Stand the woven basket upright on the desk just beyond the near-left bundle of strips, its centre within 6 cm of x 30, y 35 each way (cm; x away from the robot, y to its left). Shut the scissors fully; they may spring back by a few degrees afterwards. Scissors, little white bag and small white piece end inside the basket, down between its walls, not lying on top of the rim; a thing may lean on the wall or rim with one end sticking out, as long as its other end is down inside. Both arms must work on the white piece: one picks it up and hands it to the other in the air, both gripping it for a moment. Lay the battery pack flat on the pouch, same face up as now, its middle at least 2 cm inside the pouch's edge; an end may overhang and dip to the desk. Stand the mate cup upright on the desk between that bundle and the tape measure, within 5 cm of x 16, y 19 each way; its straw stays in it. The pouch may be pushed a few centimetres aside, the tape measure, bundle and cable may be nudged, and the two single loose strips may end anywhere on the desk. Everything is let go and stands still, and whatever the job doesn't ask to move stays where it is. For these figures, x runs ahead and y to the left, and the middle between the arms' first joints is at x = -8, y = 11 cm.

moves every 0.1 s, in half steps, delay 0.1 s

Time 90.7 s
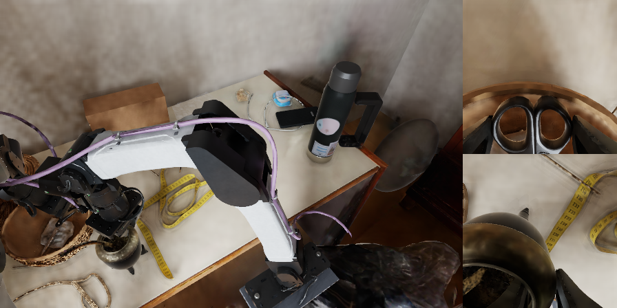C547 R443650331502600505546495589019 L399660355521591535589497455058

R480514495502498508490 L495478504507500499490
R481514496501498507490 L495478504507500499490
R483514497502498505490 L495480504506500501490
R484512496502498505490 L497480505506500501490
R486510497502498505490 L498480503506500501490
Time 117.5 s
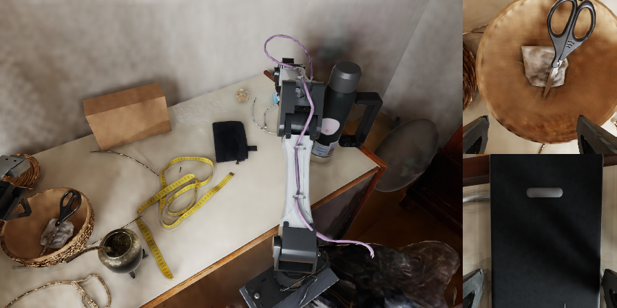C547 R564672451543588520541501409089 L382639336507598521597498476066

R501512498
R501512498
R501510498
R501512498500502504500
R501512498
R501512498
R501512498500502504500
R501512498
R501510498
R501508498
hold
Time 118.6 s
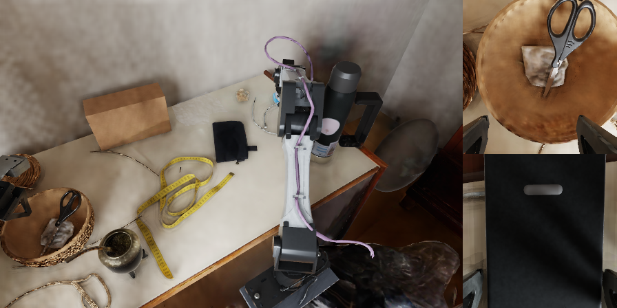C547 R564673451542589519540501408089 L382639336507598521597498476066

hold
hold
R499502502501502503460
R499500502501502503460
R499500502501500503460
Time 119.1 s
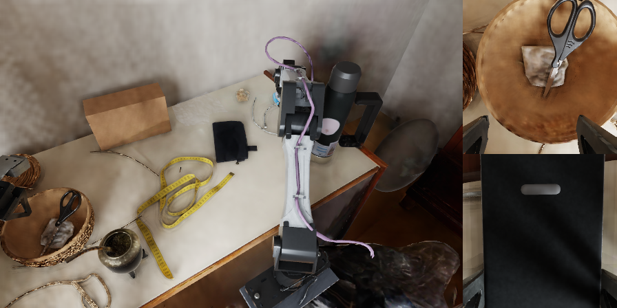C547 R564673451542589519540501408081 L382639336507598521597498476066

R499500502501500503460
R499500502501500503460
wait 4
R497492501
R496482500502500501490
R491460500504500500490
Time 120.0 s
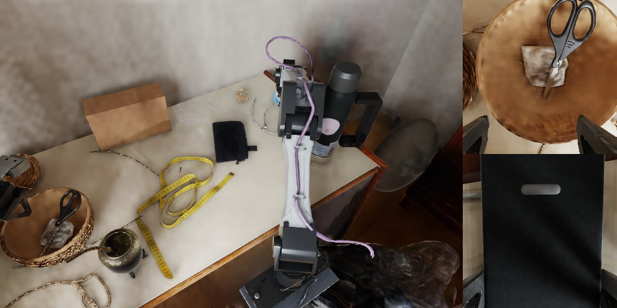C547 R564673451541589519539502408081 L382639336507598521597498476066

R487436499506500497490
R480408498509500496490
R477382501512500495490
R466366495515492494490
R453352498518484492490
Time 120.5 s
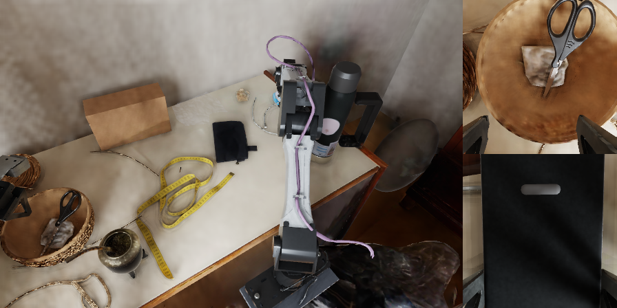C547 R563671449539591516539500408081 L382639336507598521597498476066

R456364505519486490490
R443382502519476490490
R432410489512468491490
R439428482509468492490
R428422489512462491490
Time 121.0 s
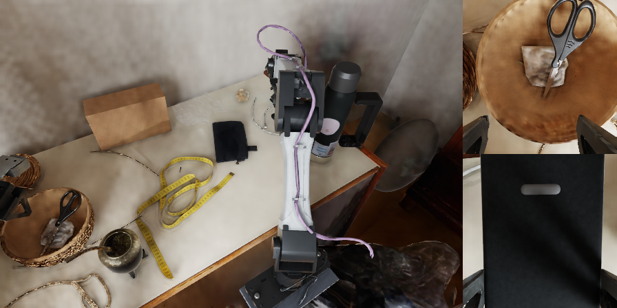C547 R552663443536591520550499413081 L382639336507598521597498476066

R424414496518458492490
R429412499518462492490
R425412499518460492490
R421416497517458494490
R431426493517462494490
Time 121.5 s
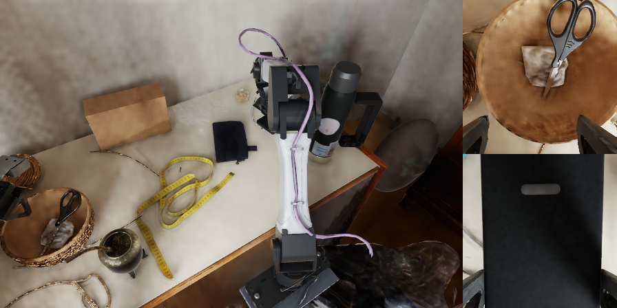C547 R537660437529592527570499428081 L382639336507598521597498476066

R426432488515460494490
R421436490516458495490
R429438492516460495490
R423444491516458495490
R421448490518458496490
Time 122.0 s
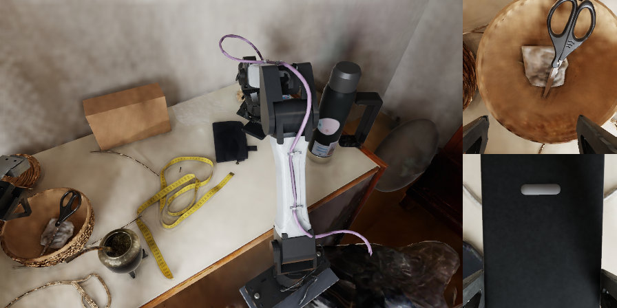C547 R525660432523593530583498444081 L382639336507598521597498476066

R429450492518462496490
R423452491518460496490
R418452490519458499490
R428450494519462499490
R430460495519464499490
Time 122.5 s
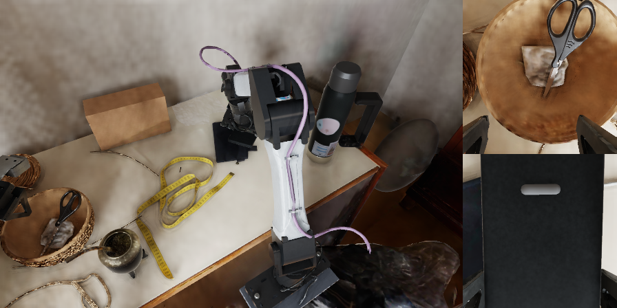C547 R512663425515594532594497465081 L382639336507598521597498476066

R434468499519468499490
R450464504521476500490
R458474509521484500490
R469478514521490500490
R477480517521494500490
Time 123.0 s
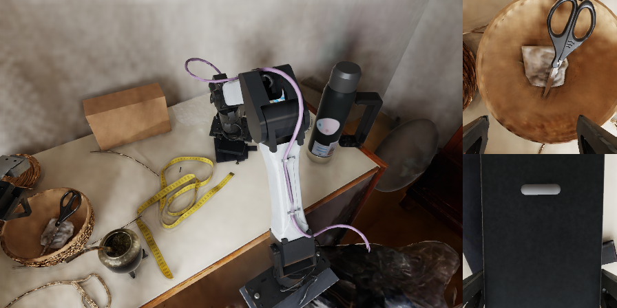C547 R504667422511594533597497476081 L382639336507598521597498476066

R478484518521494500490
R481488517519496499490
R482492515517496498490
R482488515515496497490
R485492514515496497490
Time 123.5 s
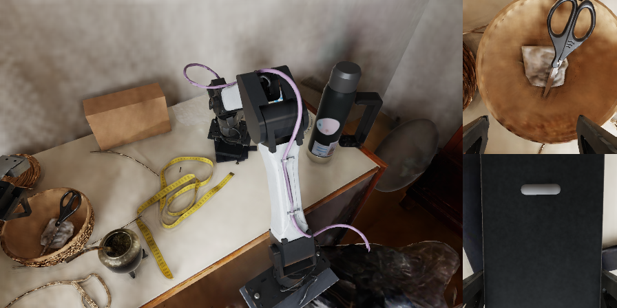C547 R503669422509593536597499478081 L382639336507598521597498476066

R489496512513496498490
R491500511511498497490
R490496513511498497490
R490492513513498498490
R491492511511498497490
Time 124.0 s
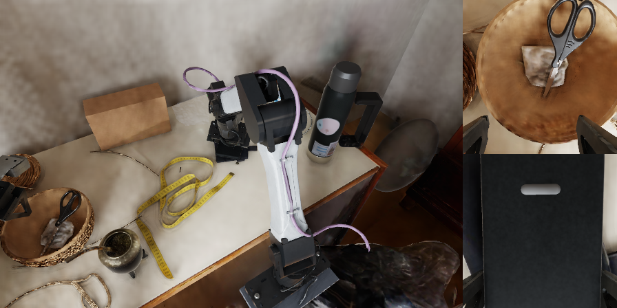C547 R502671423509593537597500478081 L382639336507598521597498476066

R492492509511498497490
R493492508509498496490
R493492508509498496490
R492492507509498496490
R493492508509498496490
R493492508509498496490
R493492508509498496490
R493492508509498496490
R492492507509496496490
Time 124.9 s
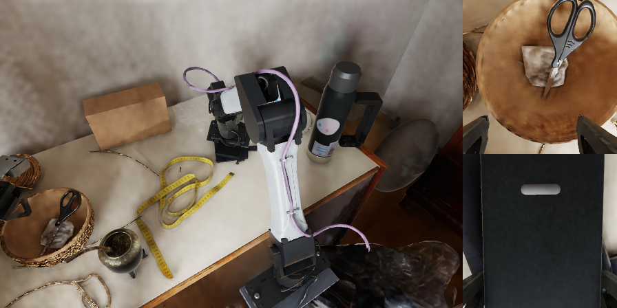C547 R502671423508592538598500478081 L382639336507598521597498476066

R494494506509498496490
R495494504506498497490
R497494501505498496490
R497494501505498496490
R497494501
